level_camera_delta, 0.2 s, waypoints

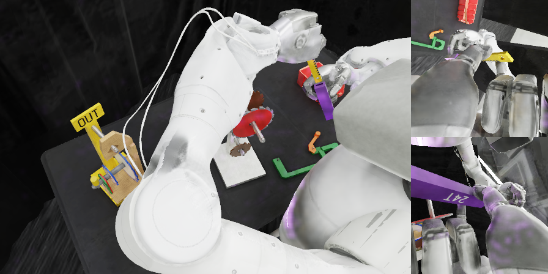R 306 613 545, -28 -26 -92, 84 -53 -11, 23, tips -43 -80 197, -43 -112 198, -24 -78 98, -3 -82 92, 18 -87 80. L 215 455 562, 33 47 82, 86 -51 -6, 16, tips -43 80 194, -41 101 193, -25 75 101, -5 78 96, 15 81 86. Camera 960, 1 83 56, 100 -1 0

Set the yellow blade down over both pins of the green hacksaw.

R501501499500500500477t500500500i500500500 L500500500500500500484
